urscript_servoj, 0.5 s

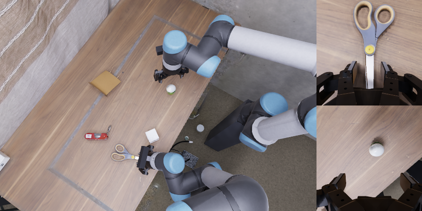R joints -181 -94 111 -107 -90 44, 445 -125 233, -1 -1 -100, -70 -71 1, 85. L joints -220 -78 159 -189 -63 -53, 401 235 25, 51 17 -84, 31 -95 -1, 38. Camera 288 256 1132, 15 -26 -95, -87 -50 0
servoj([-3.1627, -1.6452, 1.9417, -1.8635, -1.5731, 0.7616]) # right
rq_move(1) # right
servoj([-3.8377, -1.3604, 2.7703, -3.3018, -1.0922, -0.9301]) # left
rq_move(140) # left

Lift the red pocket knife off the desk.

servoj([-3.8381, -1.5034, 2.7568, -3.1522, -1.0901, -0.9301]) # left
rq_move(0) # left
